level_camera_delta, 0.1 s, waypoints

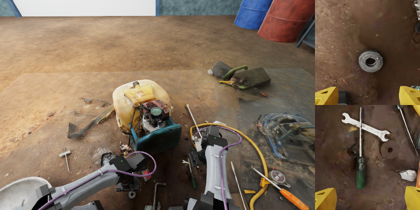R 218 712 294, -2 99 13, 99 0 14, 58. L -130 776 193, 0 100 -2, 100 0 1, 54. Camera 1106, 1 72 70, 100 -1 0

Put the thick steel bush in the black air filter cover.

R500500500499500500501 L504521495502526499503
